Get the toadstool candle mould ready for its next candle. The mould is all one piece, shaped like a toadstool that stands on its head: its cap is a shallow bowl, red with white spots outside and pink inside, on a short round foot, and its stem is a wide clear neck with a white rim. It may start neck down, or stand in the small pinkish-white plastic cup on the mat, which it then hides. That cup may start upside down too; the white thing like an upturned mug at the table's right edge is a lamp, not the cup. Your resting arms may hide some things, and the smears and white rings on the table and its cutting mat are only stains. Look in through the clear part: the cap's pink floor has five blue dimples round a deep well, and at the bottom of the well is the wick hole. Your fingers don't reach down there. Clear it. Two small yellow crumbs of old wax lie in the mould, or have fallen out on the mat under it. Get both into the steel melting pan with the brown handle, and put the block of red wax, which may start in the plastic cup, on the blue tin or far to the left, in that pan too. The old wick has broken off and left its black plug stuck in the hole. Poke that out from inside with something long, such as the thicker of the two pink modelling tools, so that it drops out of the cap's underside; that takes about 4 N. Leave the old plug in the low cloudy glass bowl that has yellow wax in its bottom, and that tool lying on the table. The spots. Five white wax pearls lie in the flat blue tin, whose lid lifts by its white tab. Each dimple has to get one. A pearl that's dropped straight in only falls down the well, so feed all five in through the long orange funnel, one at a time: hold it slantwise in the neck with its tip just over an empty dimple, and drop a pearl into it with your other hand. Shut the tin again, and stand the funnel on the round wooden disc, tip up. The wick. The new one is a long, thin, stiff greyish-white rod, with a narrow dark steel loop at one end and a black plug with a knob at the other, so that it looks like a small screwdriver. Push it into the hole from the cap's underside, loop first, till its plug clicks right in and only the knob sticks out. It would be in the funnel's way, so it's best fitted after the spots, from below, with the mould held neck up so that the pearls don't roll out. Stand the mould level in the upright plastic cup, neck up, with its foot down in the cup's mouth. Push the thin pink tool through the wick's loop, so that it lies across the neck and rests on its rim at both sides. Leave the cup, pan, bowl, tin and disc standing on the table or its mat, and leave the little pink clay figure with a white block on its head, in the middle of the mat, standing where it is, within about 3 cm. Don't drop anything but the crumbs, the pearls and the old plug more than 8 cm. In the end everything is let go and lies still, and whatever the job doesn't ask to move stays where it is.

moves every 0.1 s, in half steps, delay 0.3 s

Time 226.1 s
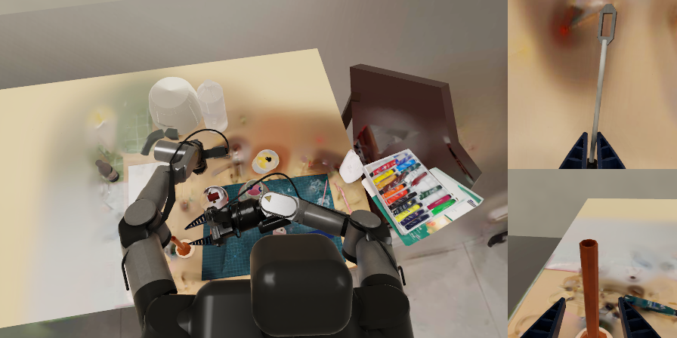C567 R452767307407525473472499596044e575732298 L455803389515591539522535409005e438715302

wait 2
L500490500
L500482500
L498464500
L500452500
L499458504
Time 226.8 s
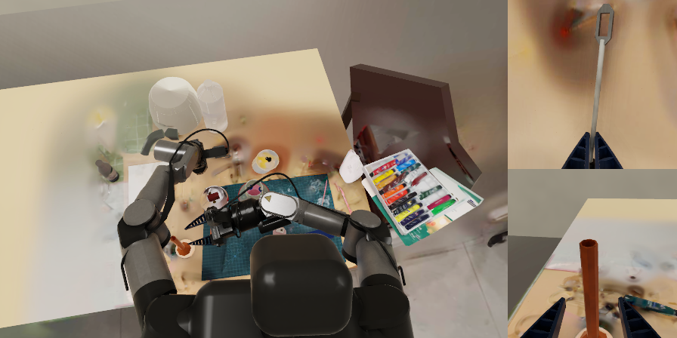C567 R452767307407525473472499596044e575732298 L456802389515591538522535409004e437714302

L500472502
L498486500
L498496502
hold
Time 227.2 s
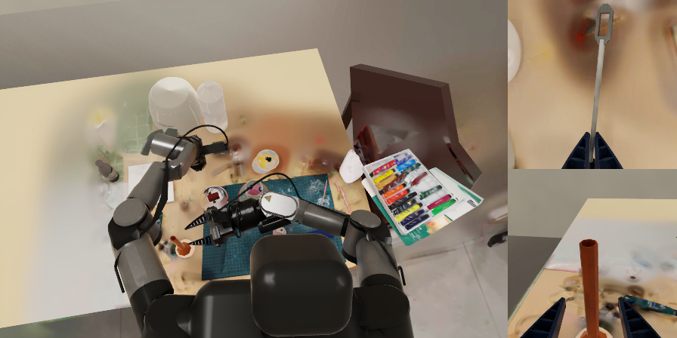C567 R452767307407525473472499596044e575732298 L456794389515591538522535409003e433711302

hold
hold
hold
R516496503498502502500 L509488494497498491498
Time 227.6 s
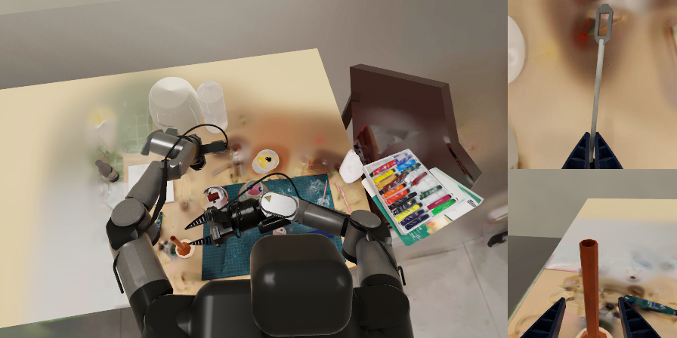C567 R452767307407525473472499596044e576732298 L455793389515591539522535409003e431710301

R529490507495506503500 L521476485497498481498
R562482517491512505493 L540454470494494462498
R588472521488516508493 L555438455489492447498
R602472530488520510494 L559426453488490441498
R602472532486520510500 L561424452488490439498
R603472538484522511500 L564424448488490439498
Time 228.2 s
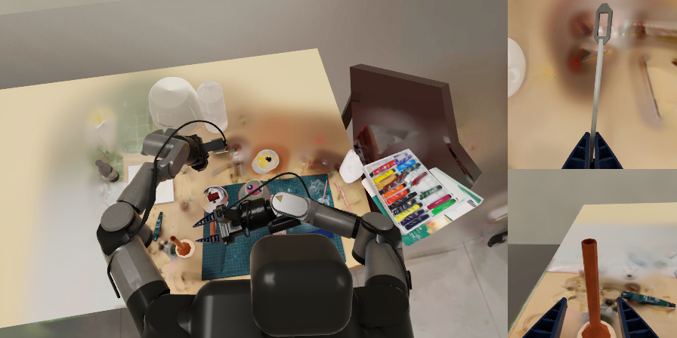C567 R461764309405521477477503597040e585733295 L463786384533588536531526408003e426710298

R602472544484526511500e571510429 L562426448488490439498
R599474550480528511500e559512427 L562426450488490439498
R596474555479530515500 L562426450488490439498e483554446
R588478566479532517500 L562424448487490437498e492564444
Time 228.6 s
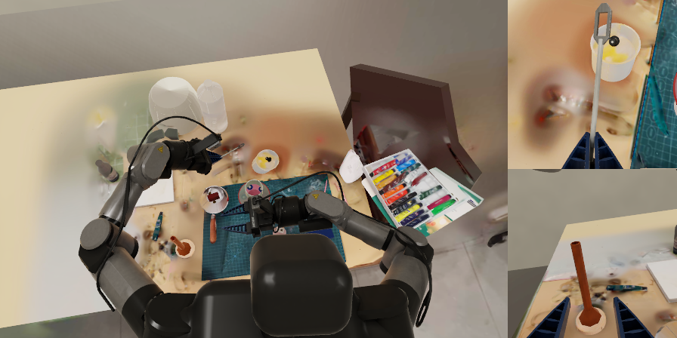C567 R482757317401512490492512599036e603733285 L477769374567567532543500410003e416713289

R581484573477534516500 L564424446487490437498
R561490582475536516500 L562428450488490441498
R546496587475536514500 L559430452488492441498
R523498565482526511500 L543448465491494456498
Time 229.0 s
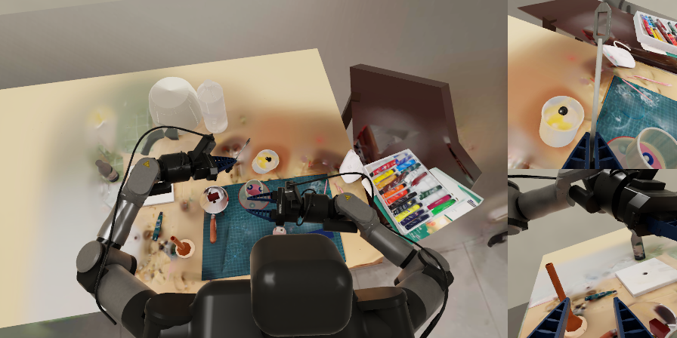C567 R500751329401500511511527596036e612735273 L491752363588534533543472414003e413723279

R510502544488518508500e481520491 L527468476495496473498
R502502521495508505500e485516493 L512482490496498487498
R501502506 L503496496
hold
